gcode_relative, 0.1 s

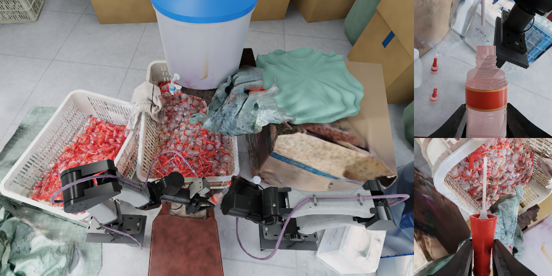R 130 -110 544, 74 24 -62, 17 83 53, 16. L 79 -27 442, -5 -92 -39, -91 -11 39, 30. Camera -164 -1 1324, 50 0 -86, 3 -100 2

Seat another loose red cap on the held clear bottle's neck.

T1 G91 G1 X-0.2 Y-0.1 Z-0.5 A0.0 B0.0 C0.0 S11.5
T2 G91 G1 X0.0 Y0.0 Z0.0 A0.0 B0.0 C0.0 S0.0
